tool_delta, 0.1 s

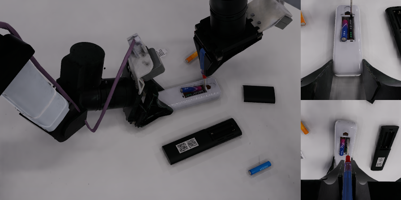R 109 599 453, 15 99 4, 41 -3 -91, 13. L 24 678 430, 91 29 29, 30 -1 -95, 46. Camera 696, 0 85 53, 100 0 0

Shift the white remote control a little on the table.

R508501501500500502487 L498498498502499499494
